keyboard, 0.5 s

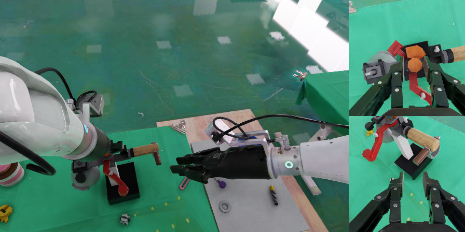R 48 518 277, -77 59 25, 48 28 83, 31. L -149 516 313, -3 89 46, 100 -1 8, 31. Camera 763, 6 75 65, 100 -7 0

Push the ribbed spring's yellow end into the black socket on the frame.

R> d46 f25 s3 e6 l1 x1 L> d2 r14 s3
